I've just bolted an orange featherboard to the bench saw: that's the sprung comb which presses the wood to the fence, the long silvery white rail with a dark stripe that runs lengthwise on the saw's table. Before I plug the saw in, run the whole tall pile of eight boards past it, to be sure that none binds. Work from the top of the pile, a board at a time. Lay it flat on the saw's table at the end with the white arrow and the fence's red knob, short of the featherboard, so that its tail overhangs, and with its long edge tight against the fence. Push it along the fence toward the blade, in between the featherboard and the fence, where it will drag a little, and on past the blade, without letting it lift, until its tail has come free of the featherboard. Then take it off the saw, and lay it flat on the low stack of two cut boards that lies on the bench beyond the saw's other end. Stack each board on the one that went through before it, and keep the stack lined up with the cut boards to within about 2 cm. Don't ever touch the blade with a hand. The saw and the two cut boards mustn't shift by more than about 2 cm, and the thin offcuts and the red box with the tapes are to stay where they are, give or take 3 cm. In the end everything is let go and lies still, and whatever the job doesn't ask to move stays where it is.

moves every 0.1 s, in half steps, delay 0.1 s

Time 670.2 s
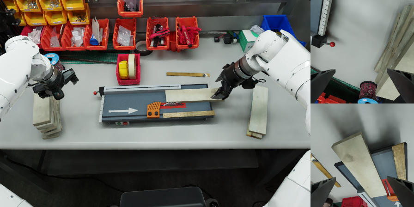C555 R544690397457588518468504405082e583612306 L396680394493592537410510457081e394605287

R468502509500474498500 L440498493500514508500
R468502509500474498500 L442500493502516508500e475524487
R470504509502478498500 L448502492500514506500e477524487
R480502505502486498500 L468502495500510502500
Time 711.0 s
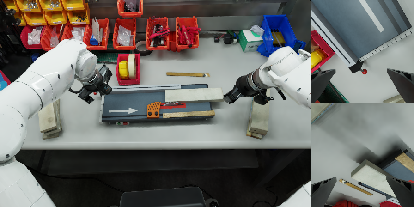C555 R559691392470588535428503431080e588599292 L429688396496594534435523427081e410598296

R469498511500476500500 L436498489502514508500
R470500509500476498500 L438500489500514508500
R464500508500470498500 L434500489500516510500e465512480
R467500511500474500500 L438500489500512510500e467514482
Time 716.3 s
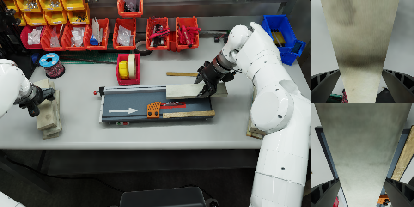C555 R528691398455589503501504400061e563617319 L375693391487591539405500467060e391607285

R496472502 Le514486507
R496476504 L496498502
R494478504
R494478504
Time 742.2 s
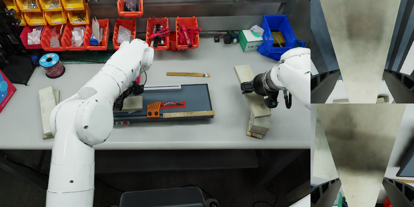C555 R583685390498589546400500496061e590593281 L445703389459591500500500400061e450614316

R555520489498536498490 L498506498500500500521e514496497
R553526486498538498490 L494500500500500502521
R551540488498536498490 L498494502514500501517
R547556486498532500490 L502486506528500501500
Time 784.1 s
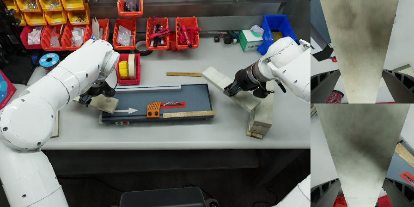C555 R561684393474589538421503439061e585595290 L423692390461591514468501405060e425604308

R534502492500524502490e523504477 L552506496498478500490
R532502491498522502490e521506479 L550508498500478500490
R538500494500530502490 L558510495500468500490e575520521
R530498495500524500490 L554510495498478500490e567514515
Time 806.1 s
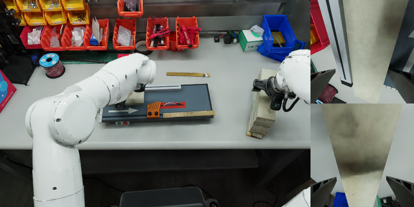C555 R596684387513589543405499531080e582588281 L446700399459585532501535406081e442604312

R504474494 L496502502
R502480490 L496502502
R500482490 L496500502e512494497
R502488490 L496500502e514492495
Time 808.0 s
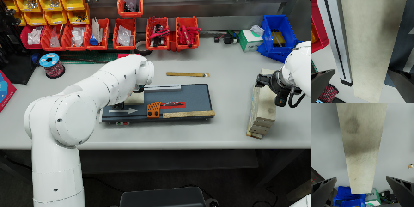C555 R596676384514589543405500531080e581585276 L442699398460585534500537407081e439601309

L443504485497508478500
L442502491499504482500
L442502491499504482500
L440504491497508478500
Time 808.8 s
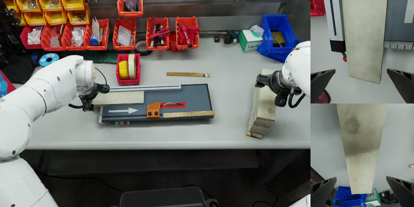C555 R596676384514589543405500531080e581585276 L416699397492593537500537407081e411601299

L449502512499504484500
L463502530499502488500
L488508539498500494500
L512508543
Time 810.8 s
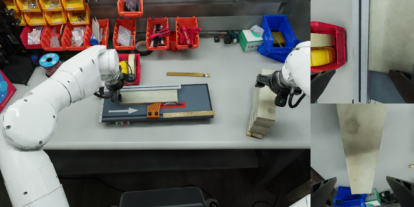C555 R596676384514589543405500531080e581585276 L455700408502593537501537407081e423607310

L578506492496504496500
L584506492496504494500
L580506492498504494500
L578506492498502494500
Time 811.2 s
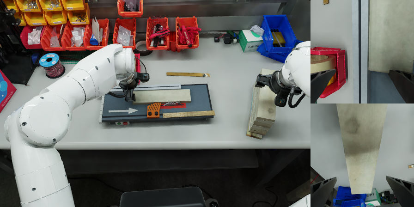C555 R596676384514589543405500531080e581585276 L467700408504593537501537407081e430608312

L582506492496502494500
L580506492496504494500
L577506490496504496500
L582504492498504494500e533522514
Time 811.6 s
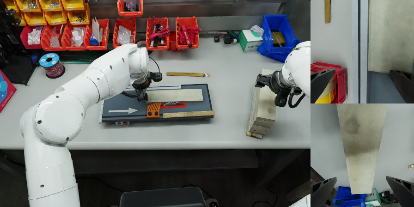C555 R596676384514589543405500531080e581585276 L479700408506593537501537407081e436610314

L579506490498504494500e528520511
L581506490496504494500
L587506488496504494500
L572504491498502494500
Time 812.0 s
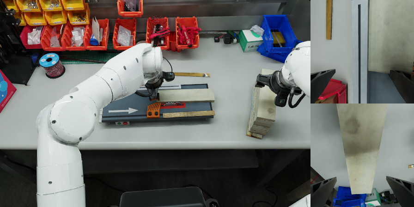C555 R596676384514589543405500531080e581585276 L493700408508593537501537407081e442613316

L547504490
L530506493
L510494492
L490482490
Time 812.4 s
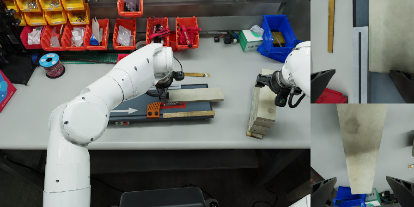C555 R596676384514589543405500531080e581585276 L499700407509592537501537407081e446613316

L480452493
L480430495
L492452498
L498482500
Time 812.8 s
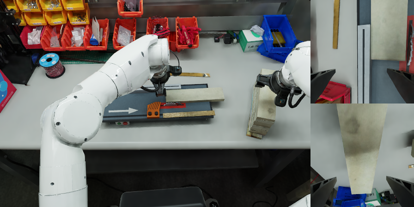C555 R596676384514589543405500531080e581585276 L495689407509592537501537407081e445610315

L502504494
L502504494
L502504494
L502504494
L502502494
L502502496
hold
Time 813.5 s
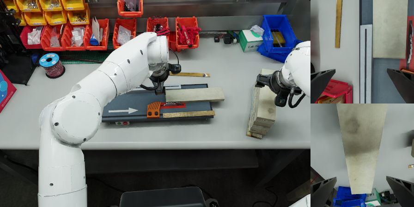C555 R596676384514589543405500531080e581585276 L495689407510593536501536407081e444609314

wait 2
R482502503500486498500 L492500498
R464504508500470498500 L482498495
R449506512500462502500 L468494495
R451504512500462502500 L460492494500500502500
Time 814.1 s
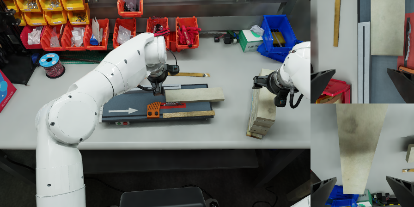C555 R591676385508589545401502514080e583586276 L492689406510593536501536407081e441608314

R451504512502464502500 L452492494
R451506514502464502500 L450492492
R449506512500464502500e505510514 L444494491502498504500
R451506512500464502500e497506518 L444494489
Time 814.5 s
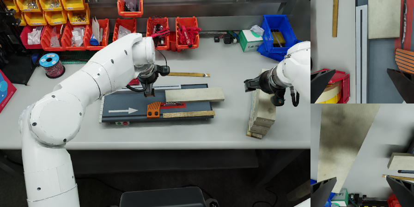C555 R581677387495589546401501487080e587590277 L482688404509593535501535407081e434605311

R455506512500464500500 L446492490
R455506512500464500500 L446490492500500502500
R453508512502464500500 L446492492500498504500
R453508512502464500500 L446494490
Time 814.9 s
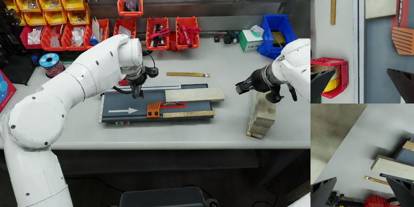C555 R571679390483589543410503457080e587592282 L470687401507593535501535406081e425603308

R451510512500462502500 L444494489e457498484
R453510514500462500500 L444492489502500504500e457498482
R455512512500464498500 L451492488
R455512510500464500500 L453492488
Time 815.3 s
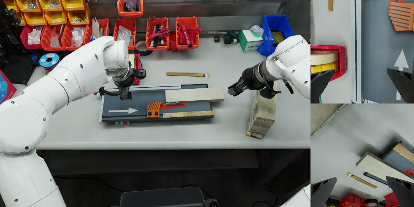C555 R562681392473589538422503437080e585594288 L461686399505593536500536407081e419602304

R455512512500464500500 L444492489500498502500
R455512512500464498500 L444492489
R453514512500462498500 L446492490502498504500
R455514512500462498500 L444492489
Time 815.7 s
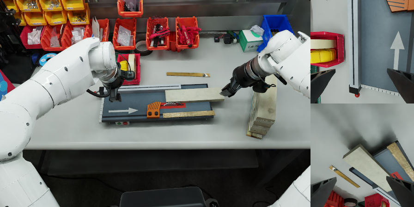C555 R553683394464589529442504418080e581597296 L450685397504593535501535407081e413601300

R457516512500464498500 L446492490
R455516512500464500500 L444492489
R455518510500462500500 L446494490500498504500
R457520510500464498500 L446494490
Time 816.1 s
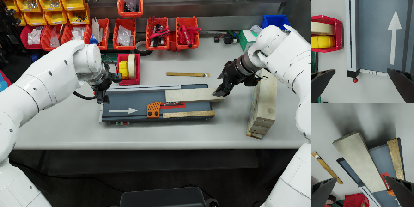C555 R544685396458589519467504406080e575602305 L439684394502593536501536407081e407600296

R474512507500480498500 L468494495e480506489
R476512507500482500500 L470496497e480508491
R474510507500476500500 L474496495
R474514507500478498500 L470498493
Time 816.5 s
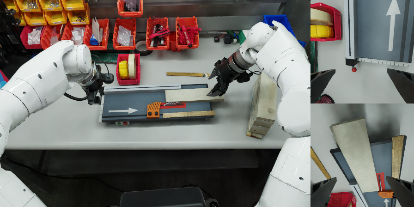C555 R538688397456589511485505401080e570608312 L432683393501593536501536407081e403601293

R484508505500486498500 L480496497
R486506503500488500500 L484496497500500502500
R486506503500488500500 L486496499
R486508501500488500500 L486496499
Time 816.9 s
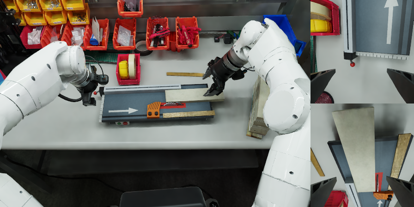C555 R535689398455589508493505400080e566612316 L429683392501594535501535406081e402601292

R486508503500488500500 L484496499
R486506503500488500500 L484496499
R484506503500488500500 L486498497
R488504501500492500500 L490498500
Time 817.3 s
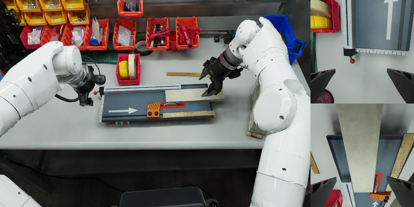C555 R532690399455589504501505400080e563616318 L427683392501594535501535406081e401601291

R494504502 L494498500
hold
hold
hold
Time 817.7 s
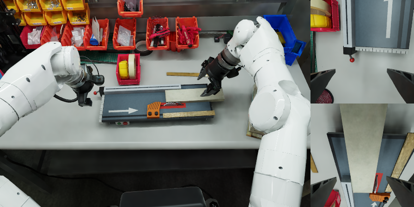C555 R532691399455589503502505400080e562618319 L426683392501594535501535406081e401601291

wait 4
R492516498
R486534497
R484550497
R486558497
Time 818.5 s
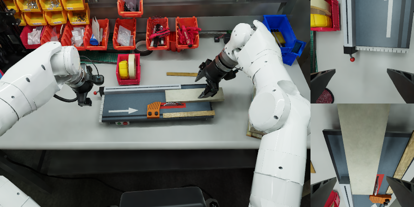C555 R529696399454589504502506400080e562619320 L426683392501593536501536407081e401601291

R492550496
R498538496
R504522498
R504516498
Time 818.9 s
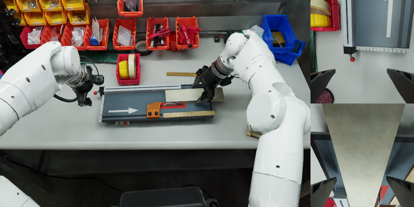C555 R527703399454589503503505400080e562621320 L426683392501593536501536407081e401601291

R504508500500500498460
R504504500500500498460
R504502500500500498460
R504502500500500500460
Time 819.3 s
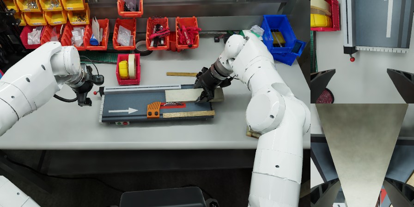C555 R527704399455589503503505400061e562621321 L426683392501593536501536407081e401601291

R504502500500500500460
R504502500500502498460
hold
hold
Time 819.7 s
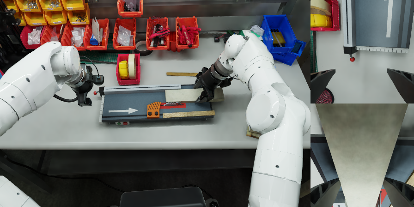C555 R528704399455589503503505400061e562621320 L426683392501593536501536407081e401601291

R504482500
R502464500
R500436504
R498418506
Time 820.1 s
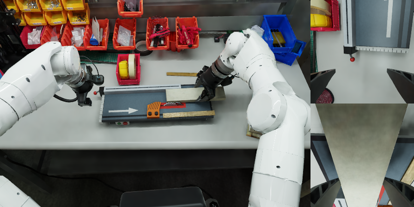C555 R529697398456590502502504400061e561618320 L426683392501593536501536407081e401601291

R496416506
R494420506
R494452504
R492480506
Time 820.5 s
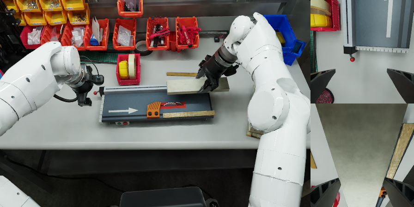C555 R529685399456590503502505400061e560616319 L426683392501593536501536407081e401601291

R494496500
R494496500
R494496502
R496494502
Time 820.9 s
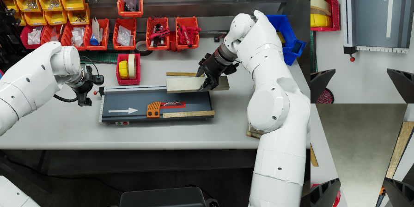C555 R529685399456590503502505400061e560615319 L426683392501593536501536407081e401601291

R496496502
R496498500
hold
hold
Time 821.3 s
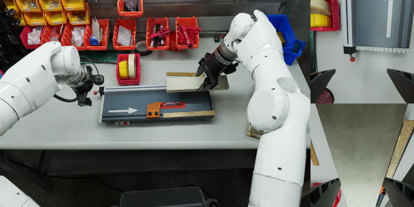C555 R528685399455589503502505400061e561614318 L426683392501593536501536407081e401601291

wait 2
R518492497500514502490
R536486494500530502490
R555482489500536500490
R555480487498536500490
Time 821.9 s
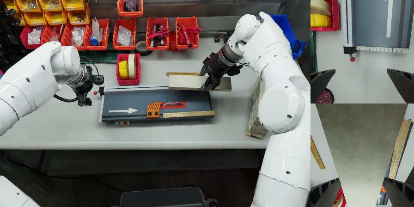C555 R533683398456589511485505401061e566608313 L426683392501593536501536407081e401601291

R553480486498536502490
R553482488500538502490
R553484488500538502490
R551484486498536502490
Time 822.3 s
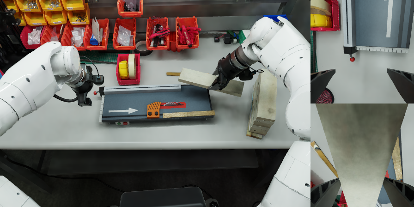C555 R544679397460589523459505409061e574599303 L426683392501593536501536407081e401601291

R551486488498536502490
R551490488500538502490
R553494488500538500490
R551498486498536500490
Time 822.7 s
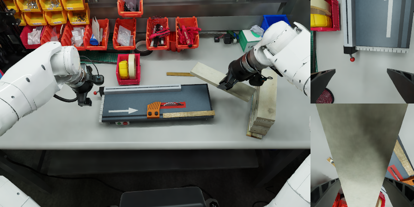C555 R554677395467589532435504424061e579594295 L426683392501593536501536407081e401601291

R549500488500536502490
R551502488500536502490e534498462
R551502486498536502490
R545498488500536504490
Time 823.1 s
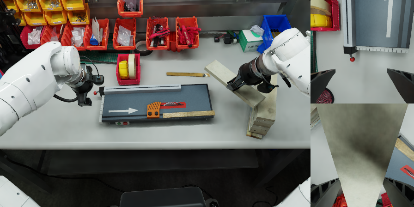C555 R565677393478589540415503447061e584593287 L426683392501593536501536407081e401601291

R547500488500536502490
R551502488498536502490
R551502488500536500490
R551502488500538500490
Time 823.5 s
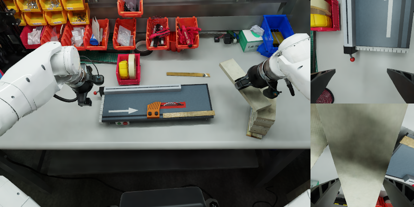C555 R574677392487588545405502469061e586591282 L426683392501593536501536407081e401601291

R549502486498536502490e485478485
R551502488498536500490e476476491
R557502489498538498490
R553502488500536500490
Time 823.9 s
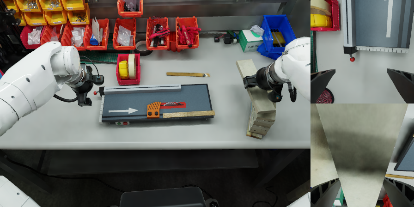C555 R583677390498589546400500496061e584588280 L426683392501593536501536407081e401601291

R552502490500536498490
R553502488498536498490e470482505
R551510490498534498490
R552518490498534498490
